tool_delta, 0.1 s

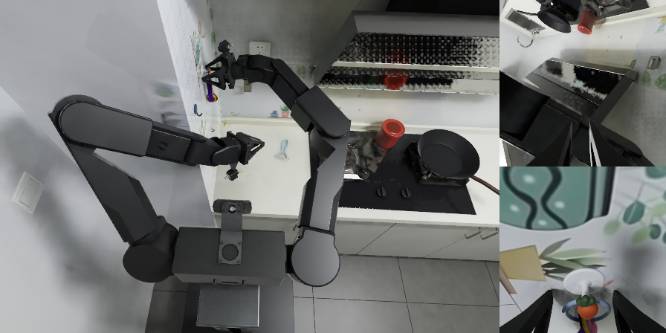R -131 683 756, -96 24 12, 12 0 99, 53. L 39 742 519, 79 40 46, -59 34 73, 15. Camera 1271, 1 86 51, 100 -1 0

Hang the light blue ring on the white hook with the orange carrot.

R502502479499501501501 L498498500501499500501
